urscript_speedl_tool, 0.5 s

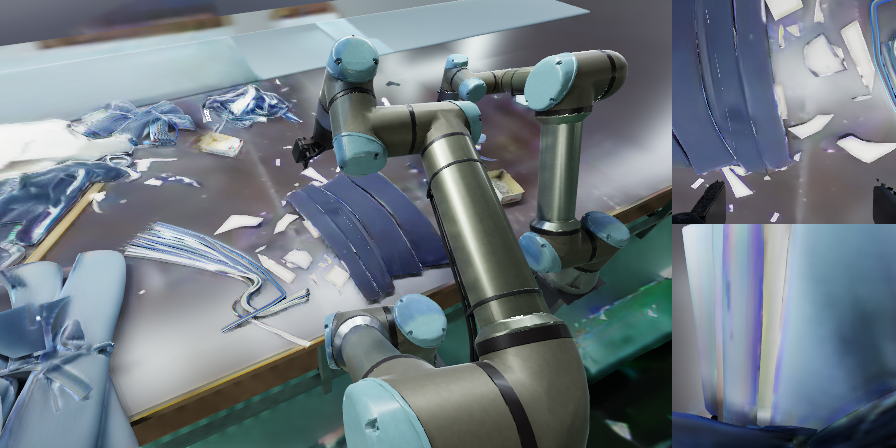R 427 791 1217, 1 100 0, 10 0 -100, 76. L -31 478 645, -19 89 41, -90 0 -43, 87. Camera 888, 0 74 68, 100 0 0

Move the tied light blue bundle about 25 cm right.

speedl(in_tool([0.128, -0.047, 0.101, 0.00, 0.00, 0.00]), a=5) # right
rq_move(147) # right
speedl(in_tool([0.000, 0.000, 0.000, 0.00, 0.00, 0.00]), a=5) # left
rq_move(0) # left
